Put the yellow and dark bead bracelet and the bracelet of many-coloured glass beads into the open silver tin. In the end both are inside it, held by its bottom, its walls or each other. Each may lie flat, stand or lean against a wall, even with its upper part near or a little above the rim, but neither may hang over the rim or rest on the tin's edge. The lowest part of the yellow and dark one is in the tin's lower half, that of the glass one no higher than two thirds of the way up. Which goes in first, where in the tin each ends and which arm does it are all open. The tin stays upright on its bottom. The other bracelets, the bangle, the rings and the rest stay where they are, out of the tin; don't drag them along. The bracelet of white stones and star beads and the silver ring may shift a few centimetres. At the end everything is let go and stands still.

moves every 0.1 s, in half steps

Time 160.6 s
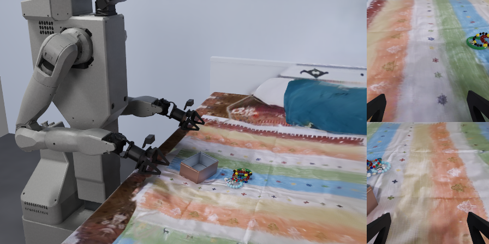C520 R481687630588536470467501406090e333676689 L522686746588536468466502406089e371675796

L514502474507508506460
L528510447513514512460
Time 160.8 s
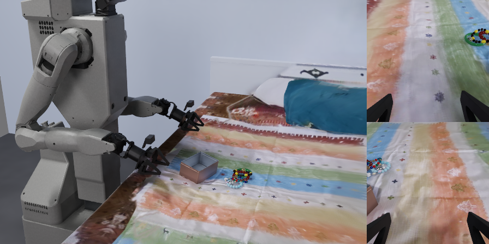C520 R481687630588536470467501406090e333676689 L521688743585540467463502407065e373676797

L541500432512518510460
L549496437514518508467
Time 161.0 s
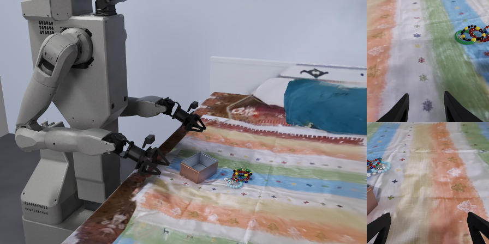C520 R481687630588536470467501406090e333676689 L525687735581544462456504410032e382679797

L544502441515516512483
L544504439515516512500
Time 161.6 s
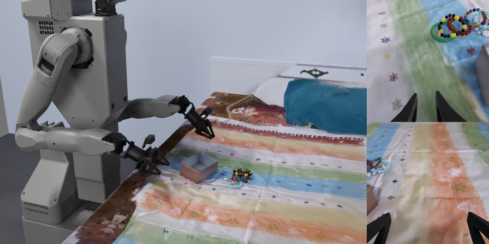C520 R481687630588536470467501406090e333676689 L535690716565561455439508422020e410684795

L548504438511518507500
L533500467508508505500
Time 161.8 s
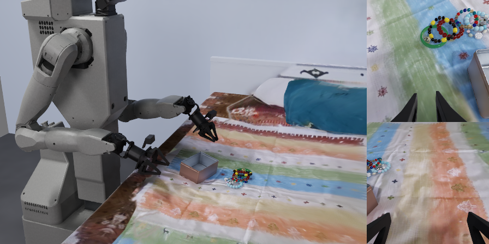C520 R481687630588536470467501406090e333676689 L538690709561563453433509426020e418684795

L532500471512506509500e704422651
L532510454516512515500e751394661
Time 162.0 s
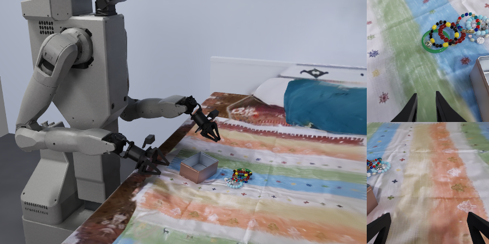C520 R481687630588536470467501406090e333676689 L538690706560564452432508427020e424682797

L539518437525520521500e796368651
L569516443532520522500e817346616
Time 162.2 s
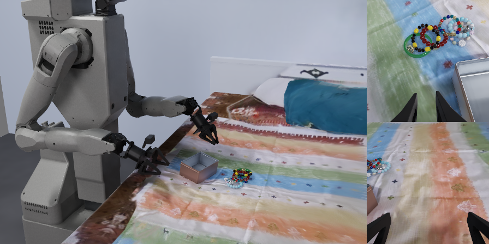C520 R481687630588536470467501406090e333676689 L537689699556565448428506431020e434679803

L582524444537522525500e825328583
L587534440542524527500e824312552
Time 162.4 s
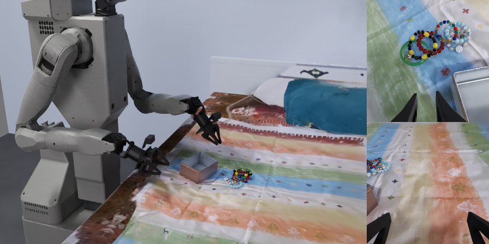C520 R481687630588536470467501406090e333676689 L539688694552567447425507434020e446675806

L592544432545526530500e823296520
L604546430548528531500e822278490
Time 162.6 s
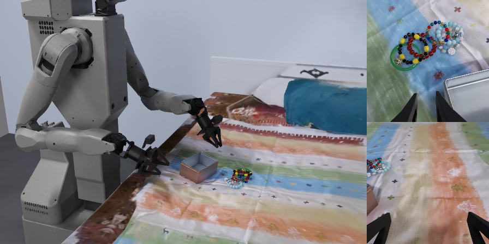C520 R481687630588536470467501406090e333676689 L539690688547570446421506439020e455672807

L618546427552530532500e823260463
L629548423555532533500e823242435
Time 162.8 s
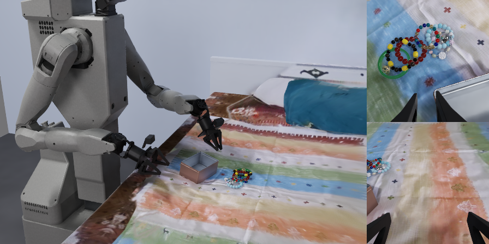C520 R481687630588536470467501406090e333676689 L539691682542572445418504443020e463668805

L632542447553524529500e796248441
L629538470549518524500e769256450
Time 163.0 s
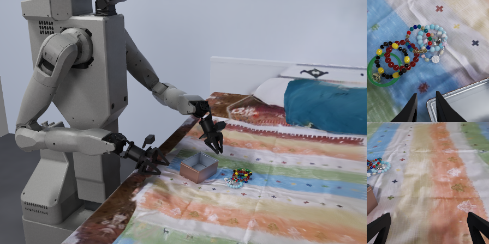C520 R481687630588536470467501406090e333676689 L539693677536575445415503448020e471664803

L642536463552522526500e761250421
L642528480548516521500e738258428
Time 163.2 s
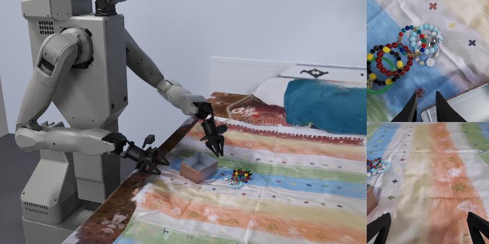C520 R481687630588536470467501406090e333676689 L540695674532579447413502451020e478659801

L641520495545512518500e714268439
L649518484546514520500e707264407
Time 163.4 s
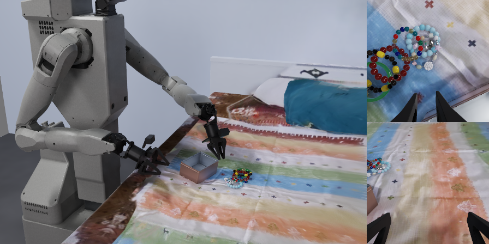C520 R481687630588536470467501406090e333676689 L541697671527581449411502455020e484654799

L645512496542510515500e685276417
L640502504536506510500e665288427
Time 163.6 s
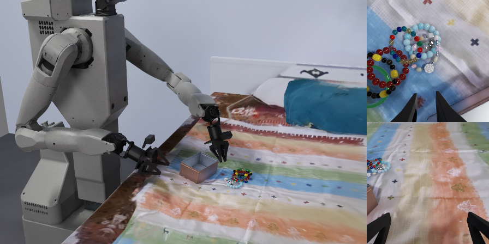C520 R481687630588536470467501406090e333676689 L543699670524584452410501457020e491648797

L645504489536510512500e655290399
L645504477536514512500e639298374
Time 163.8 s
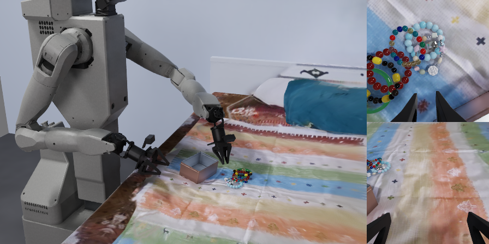C520 R481687630588536470467501406090e333676689 L545701668520587455408500460020e496642794

L641502467535514513500e622312357
L637498462532514512500e602328350
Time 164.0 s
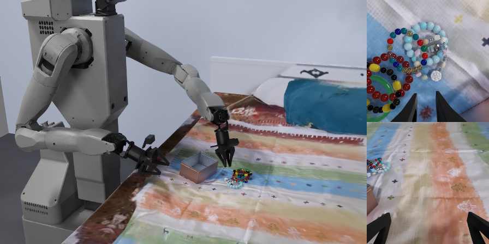C520 R481687630588536470467501406090e333676689 L547704666515590458407498463020e501636789

L631488467528512507500e584350363
L622486472522508503500e564378379
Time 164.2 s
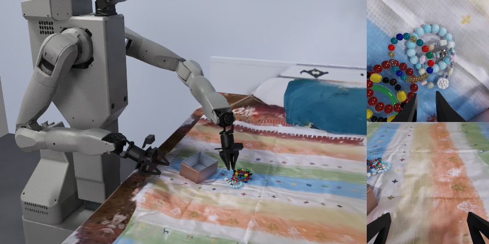C520 R481687630588536470467501406090e333676689 L550706665512592462406497465020e504631784

L608482475516504498500e544408399
L587482477511502496500e526438420
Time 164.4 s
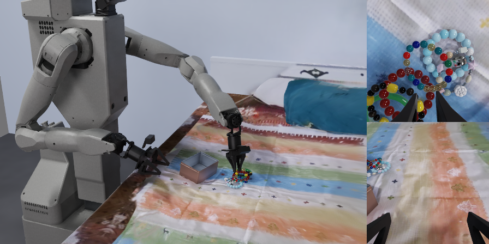C520 R481687630588536470467501406090e333676689 L559707664509594468406498467020e509623775

L558482477504500494500e510468447
L524490478
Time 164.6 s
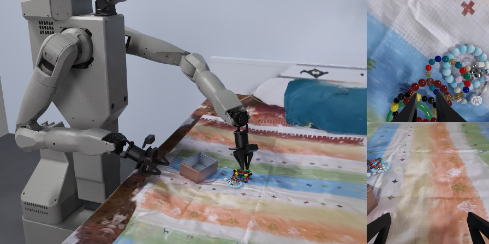C520 R481687630588536470467501406090e333676689 L565704661512594467406500467020e510620770

L504508488
L502518493
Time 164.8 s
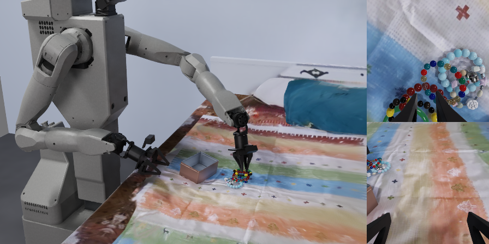C520 R481687630588536470467501406090e333676689 L564705660511594467406499467020e510620768

L507512495
L508504497
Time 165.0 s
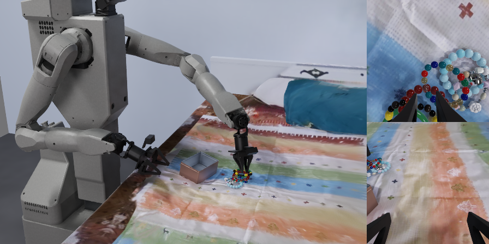C520 R481687630588536470467501406090e333676689 L564706660511594468406500467020e509620767

L506498498
L506498500
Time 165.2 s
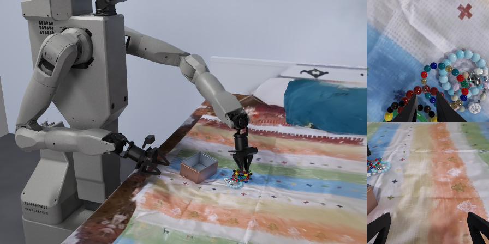C520 R481687630588536470467501406090e333676689 L564706659511594468406500467020e509621767

L504498501
L504498501
L504498501
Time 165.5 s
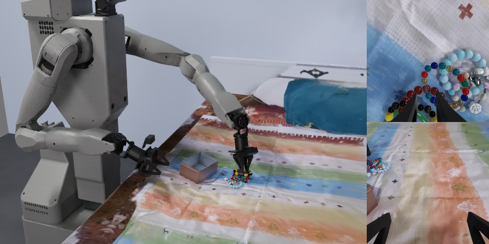C520 R481687630588536470467501406090e333676689 L564706659511594468406500467020e509621767

L504500501
hold
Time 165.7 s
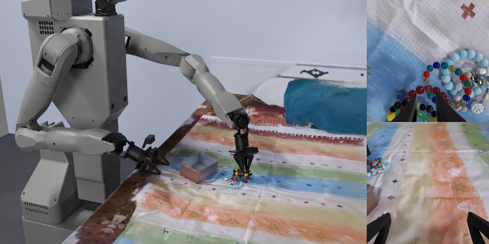C520 R481687630588536470467501406090e333676689 L565707660511594468406500467020e509621767

hold
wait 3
L502514493
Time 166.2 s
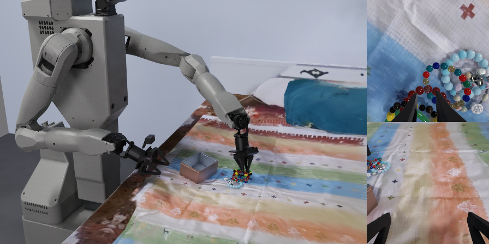C520 R481687630588536470467501406090e333676689 L565707659511594468406500467020e509621767

L504524488
L502530487
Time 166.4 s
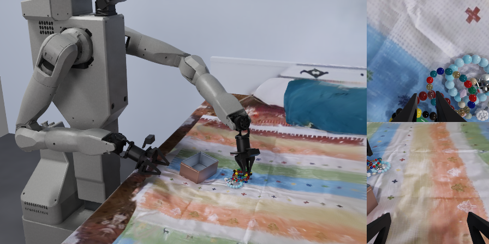C520 R481687630588536470467501406090e333676689 L566708658512594468406500467020e509621764

L494528489
L496518495
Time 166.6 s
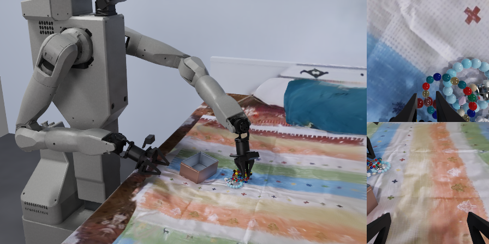C520 R481687630588536470467501406090e333676689 L565711657511594468406500467020e508622762

L501514497e489520493
L503514497e488522491
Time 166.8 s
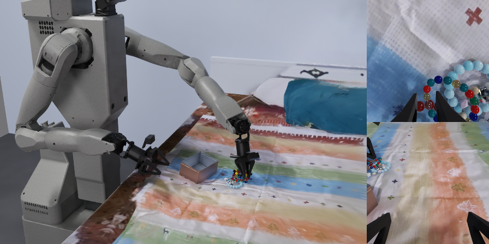C520 R481687630588536470467501406090e333676689 L567711656512594467405501468020e507624762

L497522499
L493524498
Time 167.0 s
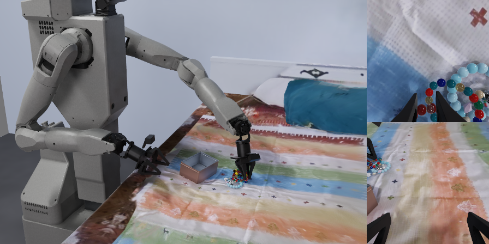C520 R481687630588536470467501406090e333676689 L567713656512594468406501467020e506625761

L496522495
L499512496
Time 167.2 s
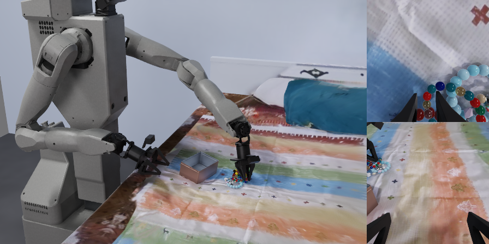C520 R481687630588536470467501406090e333676689 L566715656511594468406500467020e506626759

L497506499500498500478
L498502501500500500479
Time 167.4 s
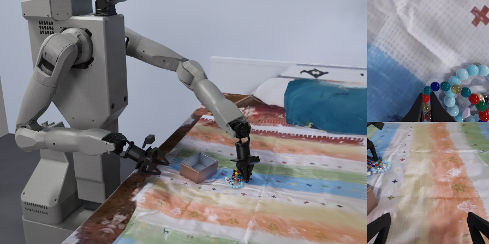C520 R481687630588536470467501406090e333676689 L566715656512594468406500467007e506626759

L498504505501500502492
L501502504501498502494
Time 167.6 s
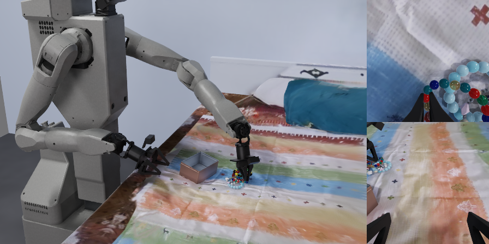C520 R481687630588536470467501406090e333676689 L566715656511594468406500467006e505626759

L501502502500498500494
L501502502500500500494
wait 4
L498476501500502500494
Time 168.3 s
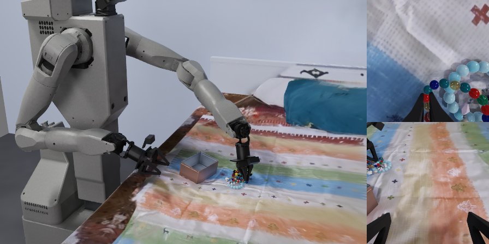C520 R481687630588536470467501406090e333676689 L566715656511594468406500467006e506626759

L496450501501506497494
L487432505504518494494
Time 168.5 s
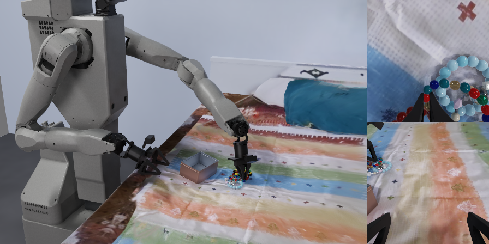C520 R481687630588536470467501406090e333676689 L563712656510594468404500471006e507624762

L492416507505528490494
L487412511507532489494
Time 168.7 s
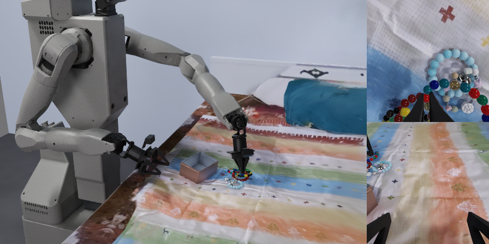C520 R481687630588536470467501406090e333676689 L561704656509595469402503481006e510618765

L479420512507532489494e523450540
L461436516507532489494e517466545
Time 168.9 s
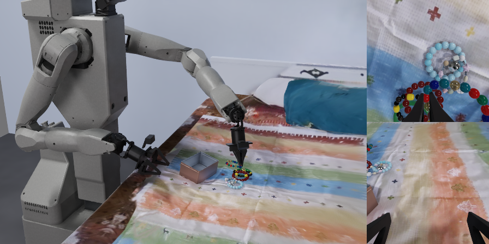C520 R481687630588536470467501406090e333676689 L559696657510595471401509494006e512613769

L448454521507532489494
L459482521505520496494
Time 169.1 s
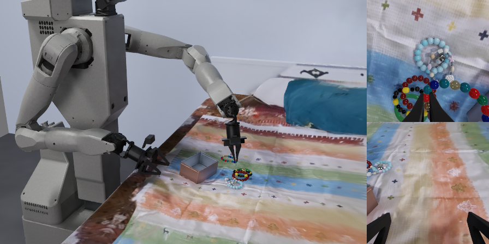C520 R481687630588536470467501406090e333676689 L552693659509596472401510504006e514610773

L462486518504520494494
L453484522507526491494e502494533
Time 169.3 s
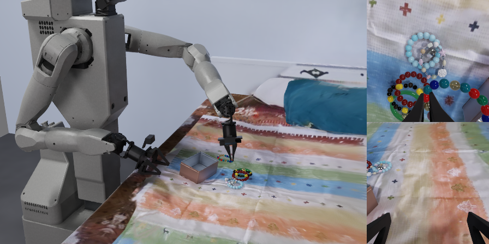C520 R481687630588536470467501406090e333676689 L549693662509596474402513512006e514609775

L461486516504520494494e498506529
L460488513502518495494
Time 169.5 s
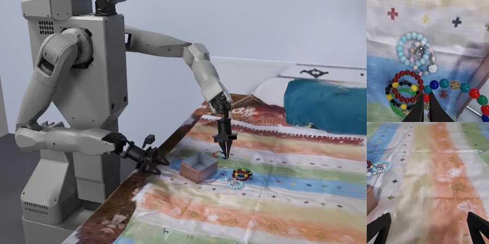C520 R481687630588536470467501406090e333676689 L545690662510596474403515519006e514609778

L446500526506526493494
L453500522505520496494
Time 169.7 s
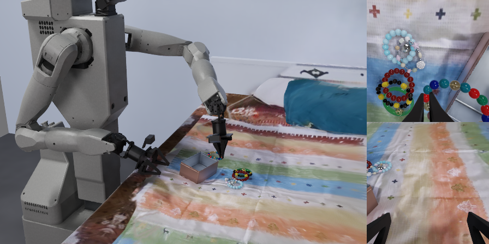C520 R481687630588536470467501406090e333676689 L538692666508597476405515528006e514608780

L459490515504520494494e496510523
L464482513503522490494e496512525
